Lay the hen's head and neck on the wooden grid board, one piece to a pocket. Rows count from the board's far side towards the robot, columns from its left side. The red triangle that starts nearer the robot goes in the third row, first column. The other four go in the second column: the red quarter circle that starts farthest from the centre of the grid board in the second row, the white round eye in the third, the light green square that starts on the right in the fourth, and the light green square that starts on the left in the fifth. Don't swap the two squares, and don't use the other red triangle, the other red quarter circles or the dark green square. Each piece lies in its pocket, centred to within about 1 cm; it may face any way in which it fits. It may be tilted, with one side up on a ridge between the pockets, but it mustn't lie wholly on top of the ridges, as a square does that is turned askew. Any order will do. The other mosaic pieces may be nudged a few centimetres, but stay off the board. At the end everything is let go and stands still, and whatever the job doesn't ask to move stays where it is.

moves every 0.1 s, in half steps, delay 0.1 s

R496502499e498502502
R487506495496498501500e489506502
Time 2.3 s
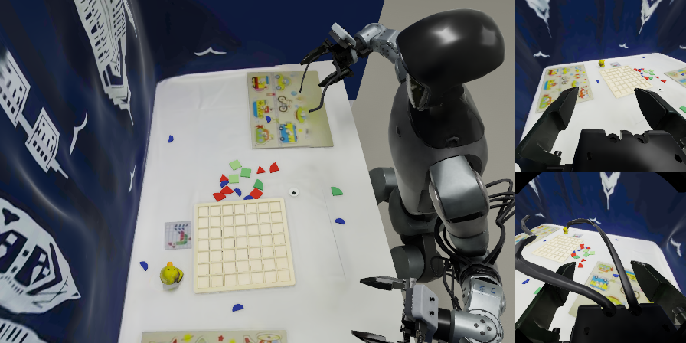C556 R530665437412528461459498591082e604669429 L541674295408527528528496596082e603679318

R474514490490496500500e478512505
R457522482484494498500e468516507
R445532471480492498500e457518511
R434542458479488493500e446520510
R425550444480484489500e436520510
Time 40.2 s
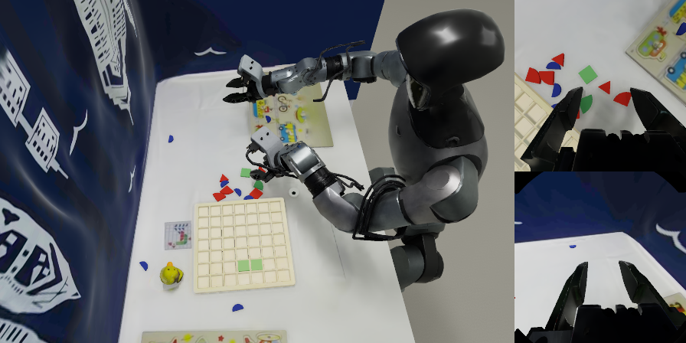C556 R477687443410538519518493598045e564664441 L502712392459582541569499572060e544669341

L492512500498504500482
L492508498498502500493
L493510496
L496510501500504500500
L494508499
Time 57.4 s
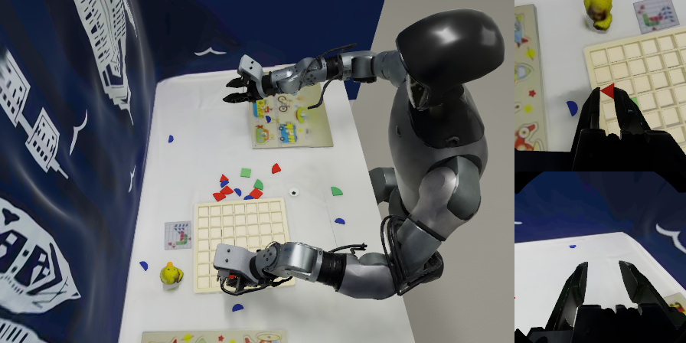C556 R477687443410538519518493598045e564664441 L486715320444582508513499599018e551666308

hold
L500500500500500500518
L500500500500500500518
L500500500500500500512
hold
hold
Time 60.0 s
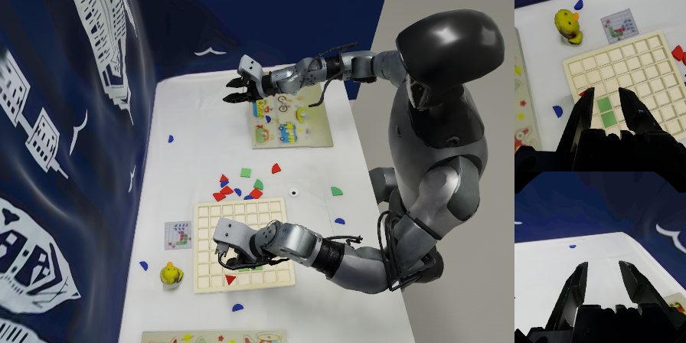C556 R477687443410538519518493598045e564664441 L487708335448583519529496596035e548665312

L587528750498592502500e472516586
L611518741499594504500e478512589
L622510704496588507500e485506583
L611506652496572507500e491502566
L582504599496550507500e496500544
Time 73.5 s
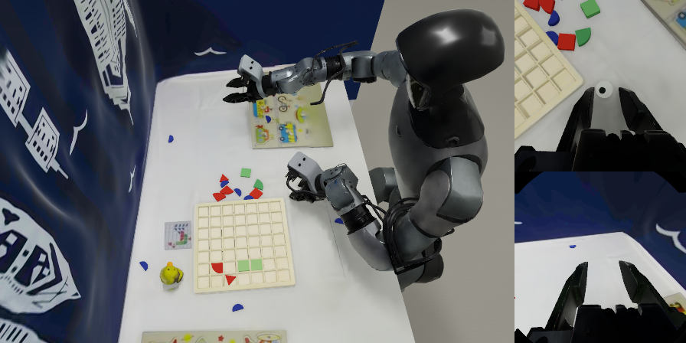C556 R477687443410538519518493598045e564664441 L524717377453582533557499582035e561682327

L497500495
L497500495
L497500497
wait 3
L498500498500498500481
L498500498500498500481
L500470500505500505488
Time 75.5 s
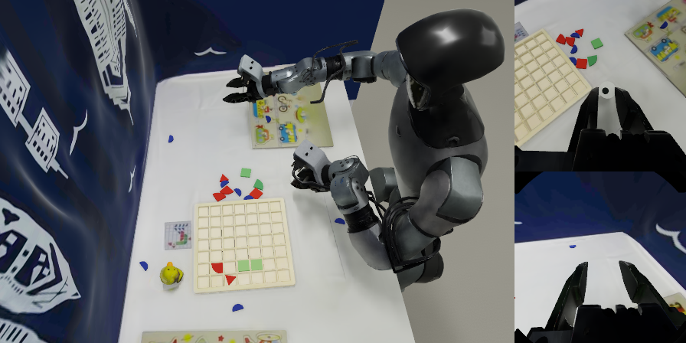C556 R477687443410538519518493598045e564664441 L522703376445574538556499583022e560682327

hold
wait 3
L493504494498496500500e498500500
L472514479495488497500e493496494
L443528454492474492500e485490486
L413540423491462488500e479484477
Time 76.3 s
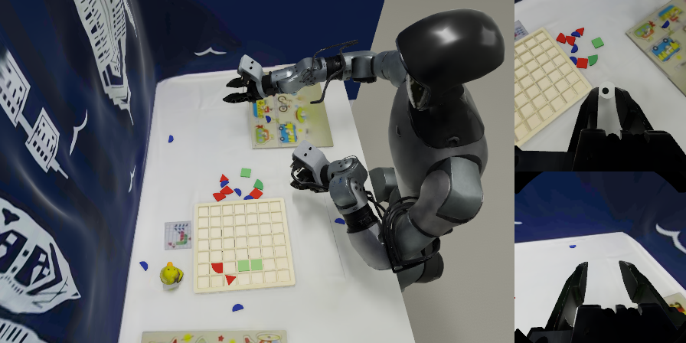C556 R477687443410538519518493598045e564664441 L521704375445576536554499584022e559681326

L393544394491450488500e474478469
L382538370492442488500e470474469
L380528354496436491500e470470469
L388518345499436496500e472468469
L402508344500440498500e474468469
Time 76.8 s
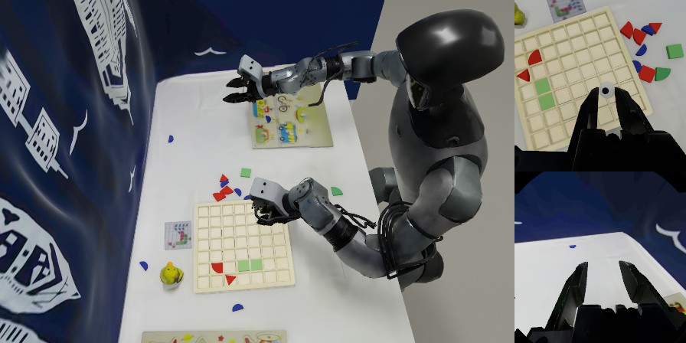C556 R477687443410538519518493598045e564664441 L501712352444582511521501598022e554677321

L419498359502448502500e478470472
L438492385503458503500e482474480
L461492419503470505500e489482485
L477492456501484504500e494490492
L486490478499492504500
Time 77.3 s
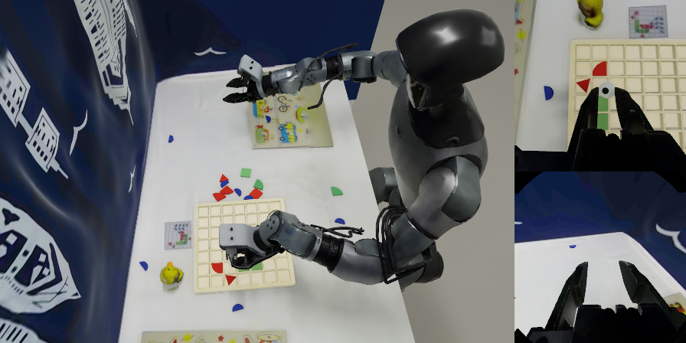C556 R477687443410538519518493598045e564664441 L488713330444583495489499599022e550672316

L491490486
L492490490
L492490492
L492490492
L494492492
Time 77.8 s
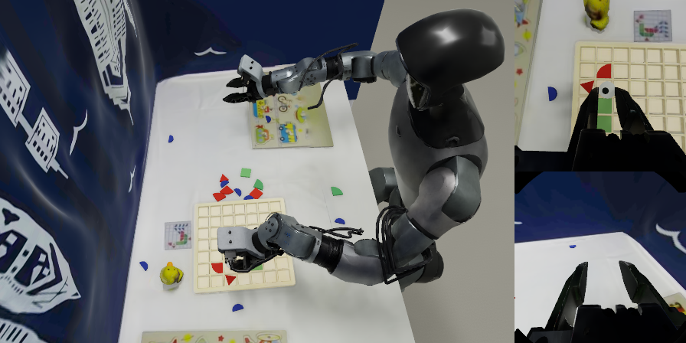C556 R477687443410538519518493598045e564664441 L488713329444583494488499599022e550671316

L497496493
L499498496
hold
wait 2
L498504500
L500508500
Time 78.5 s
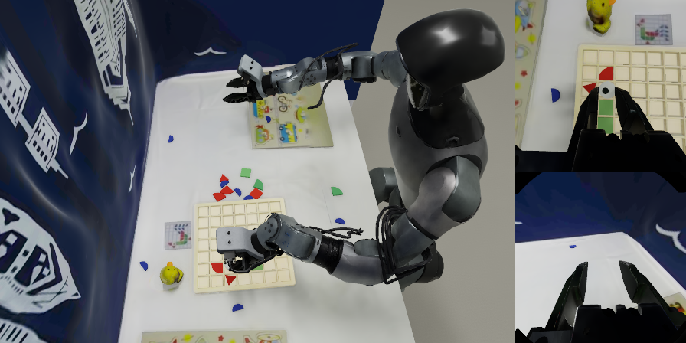C556 R477687443410538519518493598045e564664441 L487712328443582493488500599022e550671316

L500512500
L502514500
L504516499
L504516499
L504512501
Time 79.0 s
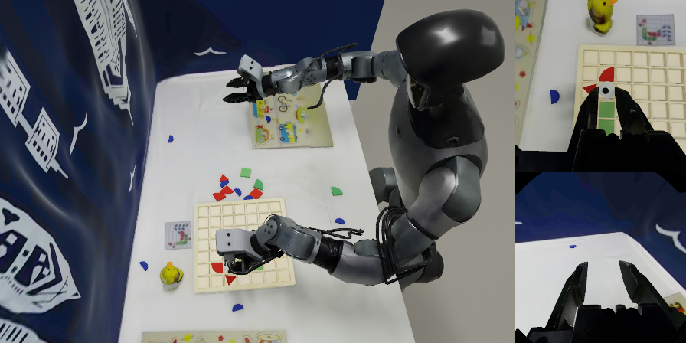C556 R477687443410538519518493598045e564664441 L487714328442582493487499599022e550671316

L504510501
L504508501
L504506501
L504506501
L504506501
L504506501
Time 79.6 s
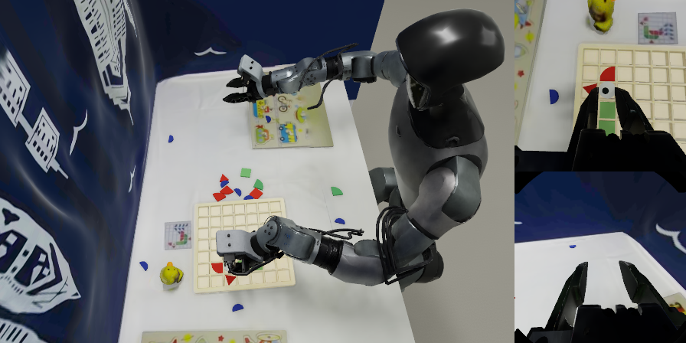C556 R477687443410538519518493598045e564664441 L487714327443582493487500599022e551671316

L502504502
hold
hold
hold
hold
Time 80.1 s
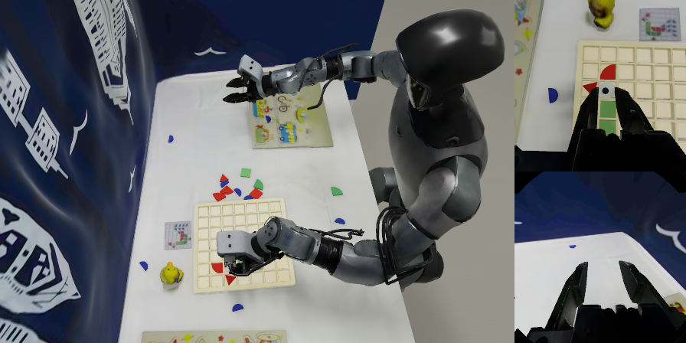C556 R477687443410538519518493598045e564664441 L487715328443582493487500599022e551672316

hold
L500498502
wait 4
L500498500500500500514
L500500500500500500514
L500500500500500500510
hold
hold
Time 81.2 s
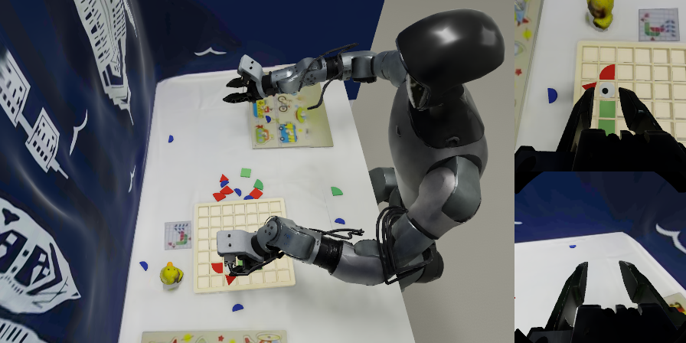C556 R477687443410538519518493598045e564664441 L487715328443582493488500599035e551671316

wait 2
L500470500
L500440500
L516418504500500500540
L532416503500500498540
L528444504502502498534
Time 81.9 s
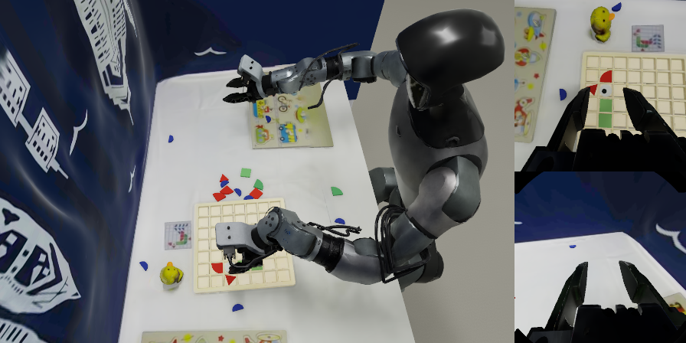C556 R477687443410538519518493598045e564664441 L488705328443582491486501599058e549670316

L517474506502502498514
L504494499500500500505
hold
hold
hold
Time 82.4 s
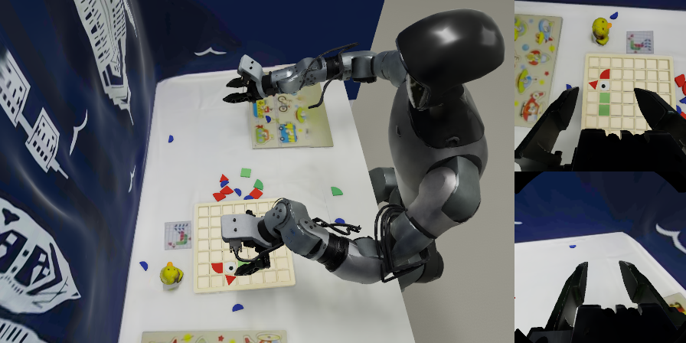C556 R477687443410538519518493598045e564664441 L490699328443582492487500599081e549670316

hold
hold
hold
hold
hold
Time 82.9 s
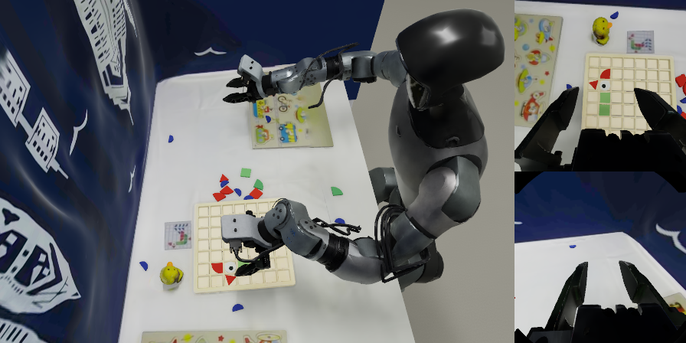C556 R477687443410538519518493598045e564664441 L490700328443582492487500599081e549670316

hold
hold
hold
hold
hold
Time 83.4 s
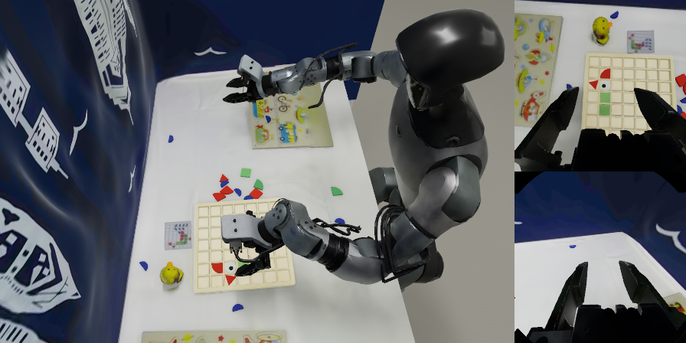C556 R477687443410538519518493598045e564664441 L490700328443582492487500599081e549670316

done
